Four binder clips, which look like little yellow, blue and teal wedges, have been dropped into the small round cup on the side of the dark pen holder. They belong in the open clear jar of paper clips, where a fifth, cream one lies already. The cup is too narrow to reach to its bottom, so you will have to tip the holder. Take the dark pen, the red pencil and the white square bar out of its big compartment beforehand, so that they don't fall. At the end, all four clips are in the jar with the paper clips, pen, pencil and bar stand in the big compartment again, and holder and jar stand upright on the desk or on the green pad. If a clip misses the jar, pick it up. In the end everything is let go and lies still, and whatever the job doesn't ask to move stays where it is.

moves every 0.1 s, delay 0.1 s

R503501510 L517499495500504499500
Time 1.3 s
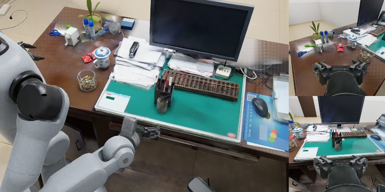C551 R505740409531556577593499463102e413704296 L370743516564557551562500421102e280696398

R507501520 L534499490500508498500
R510501533501498500500e541515501 L554498484501512496500
R513502539501497500500e552516502 L564498481501515495500e489509547
R512503541500497500500 L570496479501516494500e490511558
R513503542500497500500 L568499480500516495500
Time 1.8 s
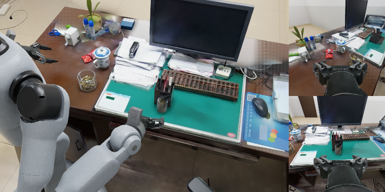C551 R510741423530556577594499465102e428710298 L394742509576552539546498411102e278701412

R513502543e569497501 L568499479500516495500
R514504541500497500500e574488500 L567499481501516495500
R512508540499496500491 L567501480500515495500e520521566
R514508540499498500491 L566502480500515496500e527520565
R514507541500498501486e553499523 L566504479501515496500
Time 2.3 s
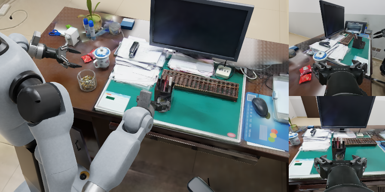C551 R516743444527556579595500468098e457712304 L429740499589544515519496402102e284712443

R514508540499497500490e548499525 L566504479501514496500
R514508535499498500488 L567506478500513496500
R511507532500499500492 L567507478500513497500e555522538
R509505524500499500492 L565509478500512497500e557518533
R506505518500499500495e524491510 L565510478501511497500
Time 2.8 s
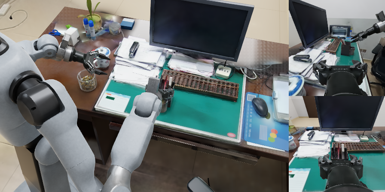C551 R522746462524556579596500471080e476714316 L464742488593537493494498400102e308725465

R504503508e522484501 L565514476500510498500
R502503501 L565514476500510498500
L558514479500508498500
Re513484496 L550514482500507498500
Re517479494 L537513487500505499500
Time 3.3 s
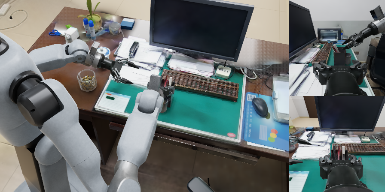C551 R523746466524555580596500471077e482710318 L496746476592531477476500403102e337731473

R502502498 L527510492500504500500
L513507496
Re507490498 L504503500
Re508490498 L500502500
hold
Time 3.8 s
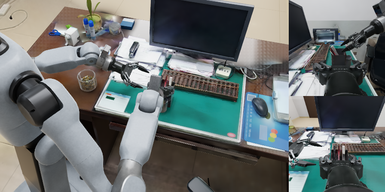C551 R523747465524556580596500472077e486706317 L505748473591531473472500404102e348731474

hold
hold
hold
hold
hold
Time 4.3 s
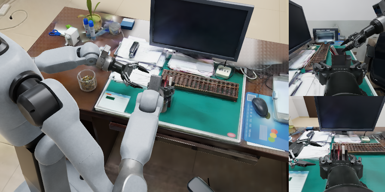C551 R523747465524556580596500472077e487705317 L505749473591531473472500404102e348731474

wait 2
R504502513
R508505526
R509506529
R507507526500501501500e516501523
R505506518e518492515
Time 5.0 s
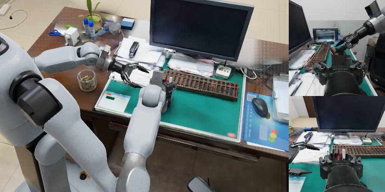C551 R526749474524556579596500471077e489709325 L505749473591531473472500404102e348731474

R504504511
R503503505500500499460
R501501503500500500460
R499501502500500500460e512486500
R499500502500500500468e514482499
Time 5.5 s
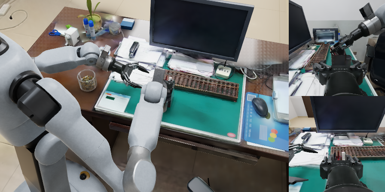C551 R528750478524556579595500470041e494707329 L505749473591531473472500404102e348731474

R500501499499499499479
R499501501500499500489
R500501501500500500490
R500501500500500500490
R500501499500500500490
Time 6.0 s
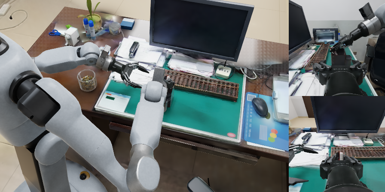C551 R528750479524556579596500471025e497704329 L505749473591531473472500404102e348731474

hold
hold
hold
hold
hold
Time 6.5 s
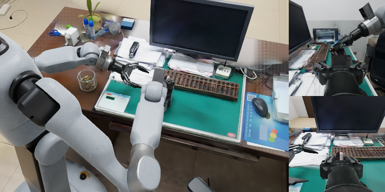C551 R527750479524556579596500471025e497703329 L505749473591531473472500404102e348731474

R500488501
R501476502
R502452507
R503436509e517479506
R504427508503500499490e521471504
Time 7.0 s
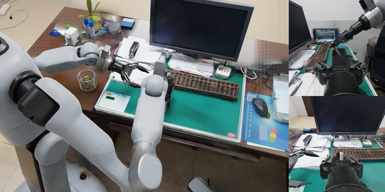C551 R528740479524558578595501470025e499700329 L505749473591531473472500404102e348731474

R505430504502499498490
R512449483506499497490
R522467462509500495490
R525490450507501496490e488427446
R521497452507500497490e488420458
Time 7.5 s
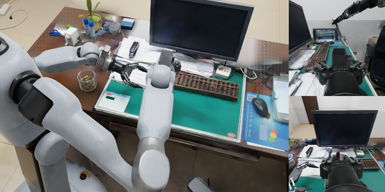C551 R535715471526548584595501470025e504678319 L505749473591531473472500404102e348731474

R517502460505500497490
R513505468502500498490
R506503484
R503501494
R499499501
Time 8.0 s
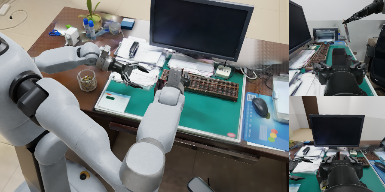C551 R542715456527542587595500470025e500652308 L505749473591531473472500404102e349731474

R499498501
R499498502
R499498502
R499498501
R499498501
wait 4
L516505494500501500500
L532511488500503500500
L537514485
L533516491
L525514493
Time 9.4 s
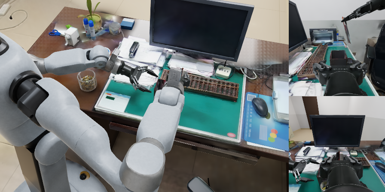C551 R542715456527541587596500471025e500652308 L517752469590530470469500405102e359731474

L520510495e517493507
L510507499500499501460e508492511
L503504501500500501460
L499503502500500501470
L499502501500500500486
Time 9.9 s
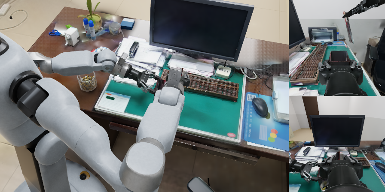C551 R542715456527541587596500471025e500652308 L524754466590531470469500405076e366729475

L499502501500500500486
L499502501500500500486
L499502501
L499502501
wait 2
L497487501503500499490
L495473502506501498490
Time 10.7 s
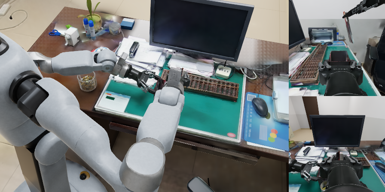C551 R542715456527541587596500471025e500652308 L524754467590531470469500405076e364728476

L476461507513503494490
L459455510519505490490
L443467514522505489490
L439476510521506489490
L437482510521506489490
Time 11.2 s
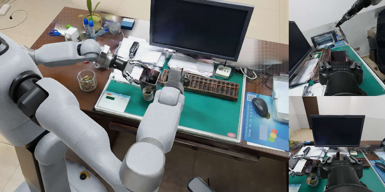C551 R542715456527541587596500471025e500652308 L504743474592531475465531411076e344724484

L437481513521506489490
L437481515522505489490
L438482516522505489490
L438485516522506490490
L439486519523506489490e443460494
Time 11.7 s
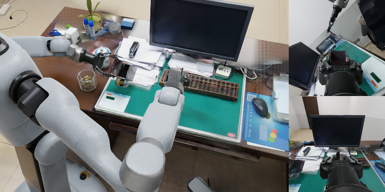C551 R542715456527541587596500471025e500652308 L470739483594525477466568435076e309709488

L439488522524506489490e449458492
L439489523523505489490
L445490523522505490490
L450493520520505492490
L463495517515503493490
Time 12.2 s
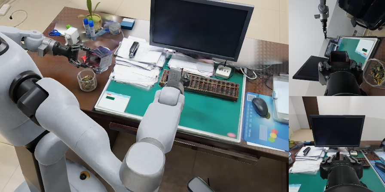C551 R542715456527541587596500471025e500652308 L439735495596518477476594474077e286686486

L473497513510502495490
L487496505504501497490
L497496502
L502495499
L502494499
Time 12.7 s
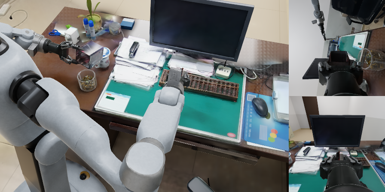C551 R542715456527541587596500471025e500652308 L429735499596517477480597486077e282676486

L502494499
L502496499
L501498499
L501498499
hold
hold
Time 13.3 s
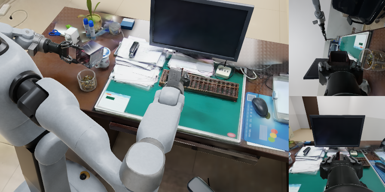C551 R542715456527541587596500471025e500652308 L429734499596516477481597486077e282676486

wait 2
L497503495507502498490
L494507490513503495490
L492512487515503494490
L492514486516503493490
L492514487517503493490
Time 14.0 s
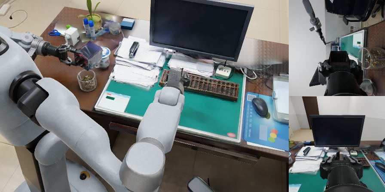C551 R542715456527541587596500471025e500652308 L427736494596513475488599507077e281677485

L492515488517503494490
L492514489518503493490
L492513490518503493490
L492514490517503493490
L492512491517503493490
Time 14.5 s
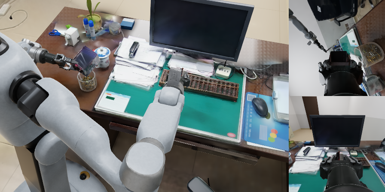C551 R542715456527541587596500471025e500652308 L424741488596509473503592540077e281681482

L492512492517503494490
L493511493516503494490
L494508495513502495490
L495508496510501496490
L497505498505501498490
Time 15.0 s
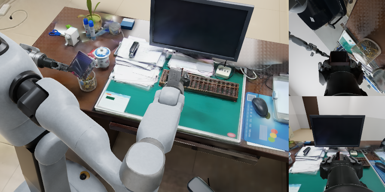C551 R542715456527541587596500471025e500652308 L421745484595506469515576563077e281684480

L498504499
L499502501
L499502500
L499502500
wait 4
L504495501493498503490
L509490501485497506490
L514481499478496509490
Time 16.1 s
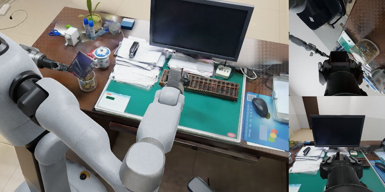C551 R542715456527541587596500471025e500652308 L421745484595507471512580559077e281684481

L517476499474495510490
L524477495473496510490
L529482492472496511490
L539485492472495510490
L545489489473495510490
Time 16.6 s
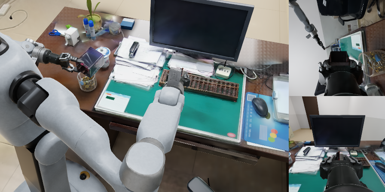C551 R542715456527541587596500471025e500652308 L433738485596514477489599514077e283684482

L548492487473496510490
L548492487473496509490e529548495
L552494487472495509490e538551495
L555496487472495510490
L560498487473495510490
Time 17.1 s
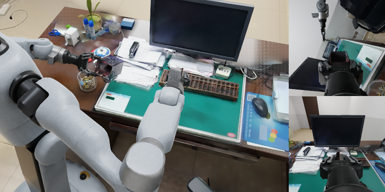C551 R542715456527541587596500471025e500652308 L458737480595520478472588461077e297706480

L563500487473495510490
L565503485473495510490
L566504486474495510490
L566506486475495510490e575529484
L566507486476495510490e575522481
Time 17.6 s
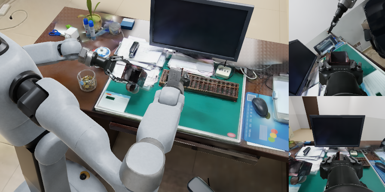C551 R542715456527541587596500471025e500652308 L491739474593527476465551422077e330726478

L566508487476495509490
L566510488476495509490
L551525489478496509490
L536536493481496508490
L517537500488497507490e517496501
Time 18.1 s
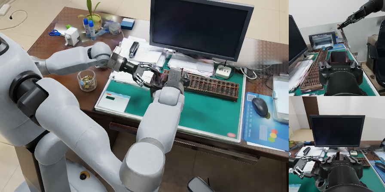C551 R542715456527541587596500471025e500652308 L521745467591530471467509406077e363732470

L507525501494499503490e505494510
L502512503
L501507499
L501504499
L500503499e499497506
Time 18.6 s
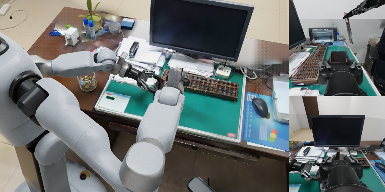C551 R542715456527541587596500471025e500652308 L524754467591530470469500405077e367731471

L499503499e498497506
L499503499
L499503499
L499503499
L499503499
L499503499
L499503499
L499502500
L499501500500500501526
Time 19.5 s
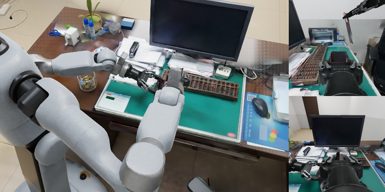C551 R542715456527541587596500471025e500652308 L525754467591530470469500405077e366730473

L498501500500500501526
L487493505500500500520
L476485509500500499506e474497516
R494501510 L457477512500499498500e454498517
R488501520 L445472509501499498500
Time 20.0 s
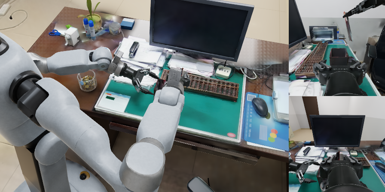C551 R542715457527541587595500470025e501654309 L516754470590533471469499405101e358730475

R479499531502500500490 L440469493500496498500
R477498535502501500490 L442466481500494497500
R475498536 L445467468499494497500
R477496536502501501490 L448468470500493497500
R482497528 L459471474500495497500
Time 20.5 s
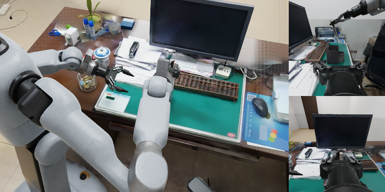C551 R533716471529541586595499468025e503674315 L485746464592533480480499402101e327730470

R483499523 L468476480500496497500
R492499512 L484483491500498497500
R496500505 L496489496
L502491502
L502492501
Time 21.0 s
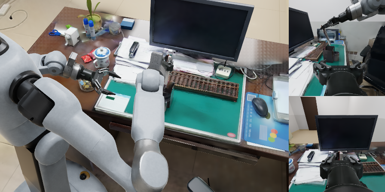C551 R528716478529540587595501468025e504685321 L474741457593532484484499401101e314729464

L502492501
L502492501
L501494501
L501497500
hold
